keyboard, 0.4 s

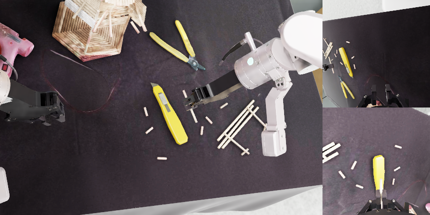R 283 646 297, -36 93 -10, -85 -37 -38, 3. L 22 614 228, 60 79 9, -79 61 -12, 18. Camera 709, 30 87 38, 95 -32 0

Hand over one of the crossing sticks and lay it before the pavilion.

R> a98 r25 s13 k7 e11 j17 x3 L> d86 r13 w13 i1 l5
